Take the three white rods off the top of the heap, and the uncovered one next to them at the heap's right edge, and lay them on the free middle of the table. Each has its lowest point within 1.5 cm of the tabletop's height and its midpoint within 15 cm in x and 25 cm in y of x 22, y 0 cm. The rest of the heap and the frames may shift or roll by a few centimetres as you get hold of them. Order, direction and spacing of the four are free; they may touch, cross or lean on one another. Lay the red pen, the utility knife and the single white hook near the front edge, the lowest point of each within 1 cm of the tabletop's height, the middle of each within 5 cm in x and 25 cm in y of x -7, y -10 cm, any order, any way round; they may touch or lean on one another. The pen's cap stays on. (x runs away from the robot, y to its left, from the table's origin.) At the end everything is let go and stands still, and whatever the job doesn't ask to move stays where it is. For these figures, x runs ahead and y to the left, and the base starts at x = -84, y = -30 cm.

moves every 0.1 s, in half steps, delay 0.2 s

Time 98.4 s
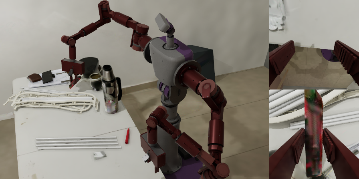C534 R391796701495599486406500535027e449701782 L525791501505600506453497588066e594758465 E480554

R494496499
R496496499
R496496499
R496498499
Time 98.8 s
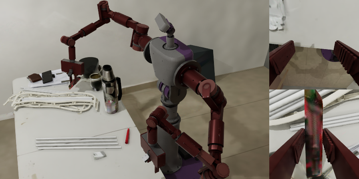C534 R391796700495599486406500535027e448700781 L525791501505600506453497588066e594758465 E480554

R496498499
R496496499
R496496499
R496496499
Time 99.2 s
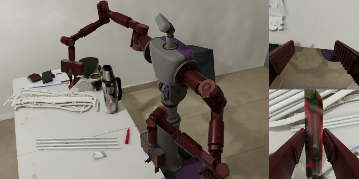C534 R391796699495599486406500535027e447700780 L525791501505600506453497588066e594758465 E480554

R496496499
R496498499
R496498499
R496496499
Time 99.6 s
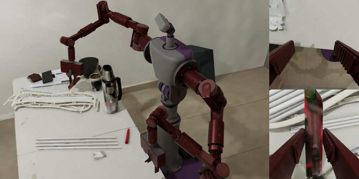C534 R390796698495599486406500535027e446700780 L525791501505600506453497588066e594758465 E480554

R496496501
R497496504
R497496504
R497496504
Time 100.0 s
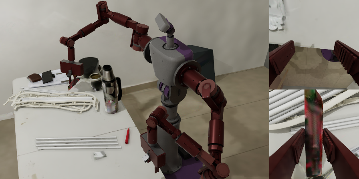C534 R390796697495599486406500535027e445700778 L525791501505600506453497588066e594758465 E480554

R497498504
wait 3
R501498490e495498495
R504496460500498502490e481492479
R509494422e464486456
R520492388497494504490e451480434
R534490359497492504490e443472415
R553488338497492504490e438466392
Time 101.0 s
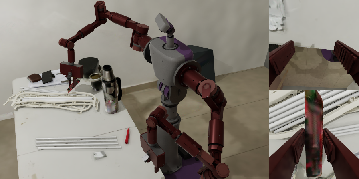C534 R391795686494599486406499535027e440698772 L525791501505600506453497588066e593758465 E480554

R575492327495490503490e441462375
R597496326496490501490e449458360
R623502331498490502490e460454343
R643508344500488502490e475454333
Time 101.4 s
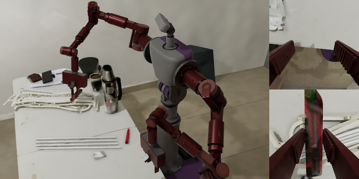C534 R404793651492598483405498530027e428690748 L525791501505600506453497588066e593758465 E480554

R655514364500486500490e492456329
R661520391500490498490e509458336
R666528414502490498490e525462340
R658532440505490497490e535470351
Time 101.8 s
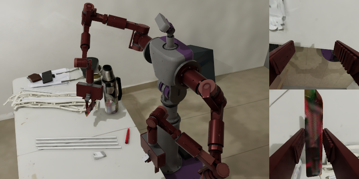C534 R430795622493598481403498525027e423682718 L525791501505600506453497588066e594758465 E480554

R643532464507492497490e543476369
R624532481506494499490e546480387
R598528494504496499490e543486413
R573522500504496499490e535490436
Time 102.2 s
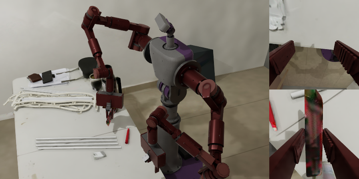C534 R467802607497599483402500520027e431675686 L525791501505600506453497588066e594758465 E480554

R538512501e521496465
R516506500e508498485
hold
hold
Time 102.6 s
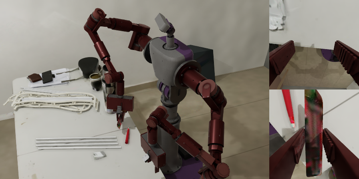C534 R480806607498599486402500517027e437673673 L525791501505600506453497588066e594758465 E480554

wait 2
R498526500e500514486
R498574500e499544464
R502584500e498552459
R504544503e499528478
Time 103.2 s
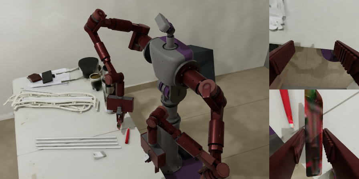C534 R479810607498599486402500518027e437674671 L525791501505600506453497588066e594758465 E480554

R504510503
hold
hold
hold
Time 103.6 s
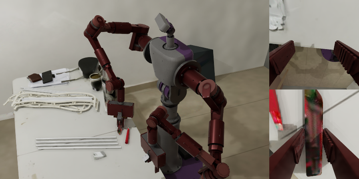C534 R480818608498599486402500518027e437680667 L525791501505600506453497588066e594758465 E480554

R500500500500500500518
R500500500500500500518
R500500500500500500510
hold
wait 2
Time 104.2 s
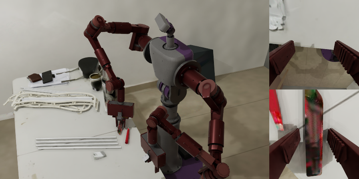C534 R480818607498599486402501518044e437680667 L525791501505600506453497588066e594758465 E480554

R500486500
R500476500
R500472498
R498472500
R498470500e491494519
R498472500e491496519
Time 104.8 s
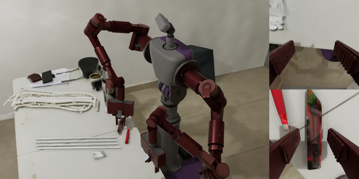C534 R480815607498599486402500518044e437678668 L525791501505600506453497588066e594758465 E480554

R500472500
R500472500
R500472500
R500472500
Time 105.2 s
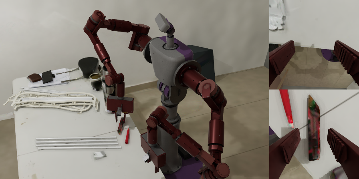C534 R480808607498599486402500518044e436675672 L525791501505600506453497588066e594758465 E480554

R498484500
R498496500
hold
hold
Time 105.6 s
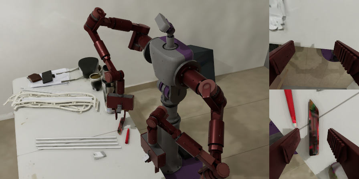C534 R480803607498599486402500518044e437672674 L525791501505600506453497588066e593758465 E480554

L482504510504502501500e482500501
L432518541510508499500e436502509
L371534580512514500500e378498521
L327542614512520502500e333486538
L306542633506522501500e309466558
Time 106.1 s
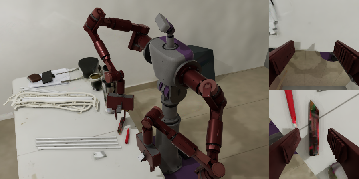C534 R480803607498599486401500517044e436672674 L516794507505599510456493589066e585757467 E480554

L301540640497522504500e300444579
L315532630489522506500e320430592
L343522602482518510500e353422593
L376512573480514511500e391430583
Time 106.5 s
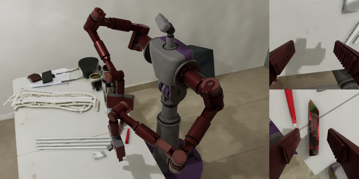C534 R480803607498599486401500517044e437672674 L476804534506599511470491595066e548750479 E480554

L425504540487508508500e438456554
L472498514495502503500e477482523
L496498501
hold
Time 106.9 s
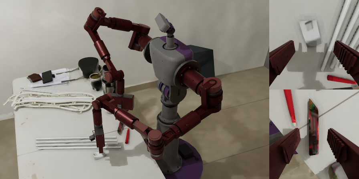C534 R480803607498599486402500518044e437672675 L453806549500600501480499598066e526739494 E480554

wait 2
L497508494500488500500
L495518489500476500500
L495522489500472500500
L493522489500470500500
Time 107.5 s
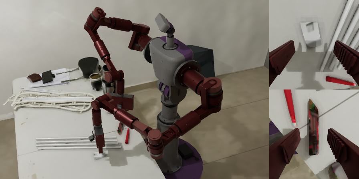C534 R480803607498599486402500518044e437672675 L453807548500600501474499596066e526739494 E480554

L497522494500484500500
L500520498
L502520500
L500520500
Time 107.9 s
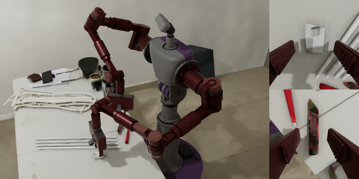C534 R480803607498599486402500518044e437672675 L452812546500600501459500591066e526741494 E480554

L500518498
L500520498
L502520500
L502520500
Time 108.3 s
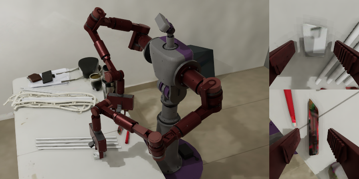C534 R480803607498599486402500518044e437672675 L452815546500600501459500591066e527743495 E480554

L500510500
L500502500500500498460
L500500500500500500460
L502502498500500500460
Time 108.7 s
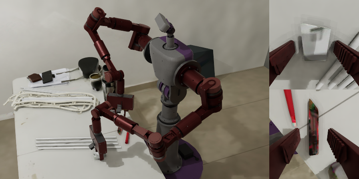C534 R480803607498599486402500518044e437672675 L452819546500600501458500591055e527744495 E480554

L502500500500500500462
L500500500500500500462
L500500498500500500462
L500488500
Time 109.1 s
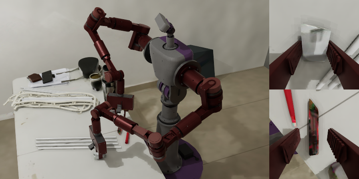C534 R480803607498599486402500518044e437672675 L452819545500600501458500591039e527744495 E480554

L500476500
L500472500
L500472500
L500472498
L500474498
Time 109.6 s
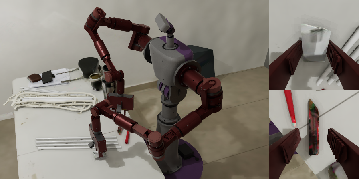C534 R480803607498599486402500518044e437672675 L452815545501600500459500591039e527742495 E480554

L500484500
L500496500
hold
hold
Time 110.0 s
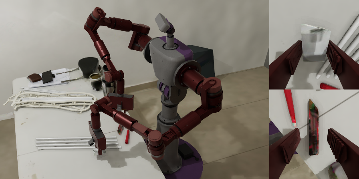C534 R480803607498599486402500518044e437672675 L452810545500600500459500591039e526740494 E480554

L506500499e503500496
L526504502500506500490e512504486
L550508505498512500490e524510473
L574512506498516500490e536514463
L594514507498520500490e545516456
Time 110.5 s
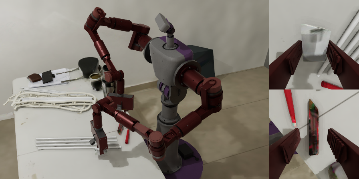C534 R480803607498599486402500518044e437672675 L455810546500600500462500592039e528741492 E480554

L610514507498522500490e553516451
L618512511500522500490e557514452
L622508509502522500490e559514454
L618504509502520498490e556512459
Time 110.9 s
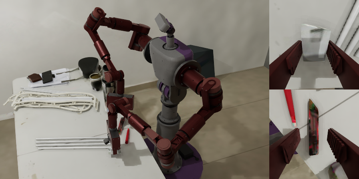C534 R480803607498599486402500518044e437672675 L476813549500600499476501597039e537744483 E480554

L600500508500518498490e545508470
L578500507500514500490e535506479
L548500503502508500490e524504485
L516500500e509502495
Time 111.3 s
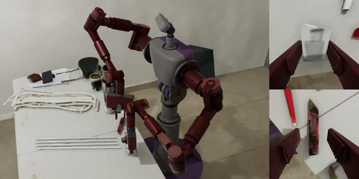C534 R480803607498599486402500518044e437672675 L499813551500600500491500600039e548746476 E480554

hold
hold
hold
hold
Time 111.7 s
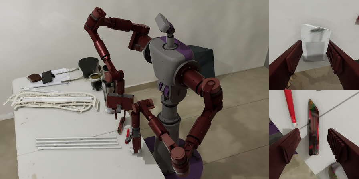C534 R480803607498599486402500518044e437672674 L504813551501600501493499600039e551747474 E480554

L500510500e500504502
L500530500e504514503
L502534500e505516505
L502518500e502508502
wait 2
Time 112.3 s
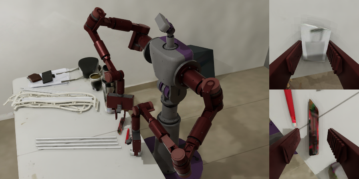C534 R480803607498599486402500518044e437672674 L504818551500600501493499600039e552748474 E480554

hold
hold
L500500500500500500520
L500500500500500500520
L500500500500500500513
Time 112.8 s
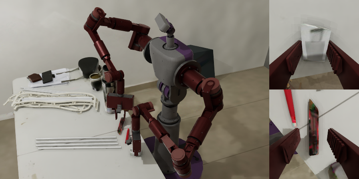C534 R480803607498599486402500518044e437672674 L504818551501600501493499600042e552749474 E480554

hold
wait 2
L500488500
L500476500
L500472500
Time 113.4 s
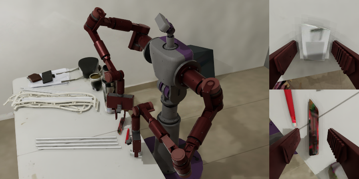C534 R480803607498599486402500518044e437672674 L504818551501600501493499600059e552748474 E480554

L500472500e497506506
L500470500e497510508
L500472502
L500474502
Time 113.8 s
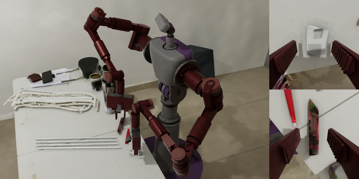C534 R480803607498599486402500518044e437672674 L503812550501600500493500600059e551747474 E480554

L500472500
L500470500e493506507
L498472500e493510509
L500486502
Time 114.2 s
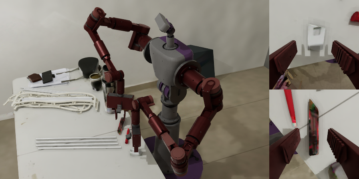C534 R480803607498599486402500518044e437672674 L504806550501600500493500600059e550747474 E480554

L500496502
hold
hold
hold
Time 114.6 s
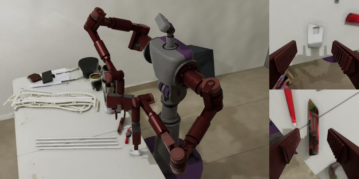C534 R480803607498599486402500518044e437672674 L504804551500600501493499600059e550748475 E480554

hold
hold
hold
hold
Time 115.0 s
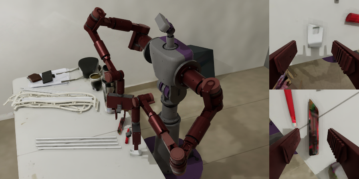C534 R480803607498599486402500518044e437672674 L504804551500600501493499600059e550748475 E480554

hold
hold
hold
hold
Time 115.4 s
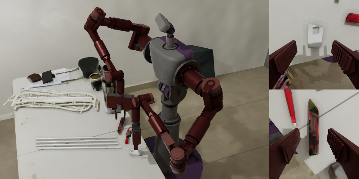C534 R480803607498599486402500518044e437672674 L504804551500600501493499600059e550748475 E480554

hold
hold
hold
hold
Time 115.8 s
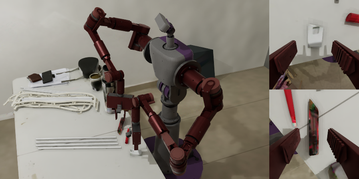C534 R480803607498599486402500518044e437672674 L504804551500600501493499600059e550748475 E480554

done
